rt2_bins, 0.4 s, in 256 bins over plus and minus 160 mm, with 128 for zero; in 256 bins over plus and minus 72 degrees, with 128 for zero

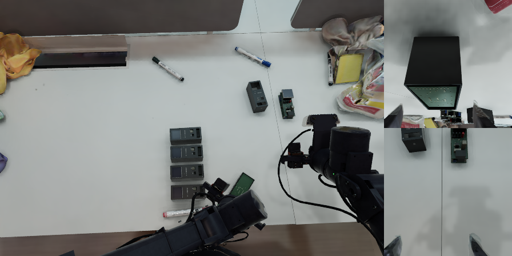R 345 -300 142, 58 0 -82, 1 -100 1, 57. L 243 -134 63, 42 -36 -83, 63 78 -1, 61. Camera 158 -3 756, 38 -2 -93, -3 -100 1

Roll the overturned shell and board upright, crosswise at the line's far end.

0 128 128 128 128 128 128 87 123 132 112 127 124 129 87
